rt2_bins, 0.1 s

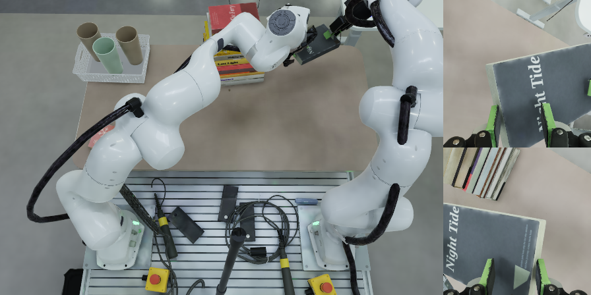R 636 -378 242, -3 53 -84, 54 -70 -46, 46. L 565 -257 248, 45 -35 -82, 30 -81 51, 46. Camera -215 16 1171, 40 0 -92, 0 -100 0

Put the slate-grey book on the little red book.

0 129 134 145 128 129 125 120 129 134 144 128 128 126 121
